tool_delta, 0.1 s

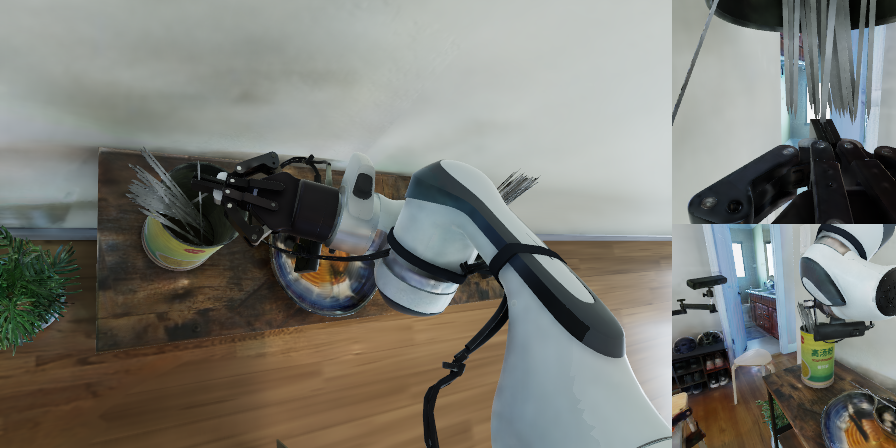R 81 475 178, -96 23 17, -18 -3 -98, 4. Camera 769, 47 84 27, 87 -49 0

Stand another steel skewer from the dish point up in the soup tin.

R502496500500499497497
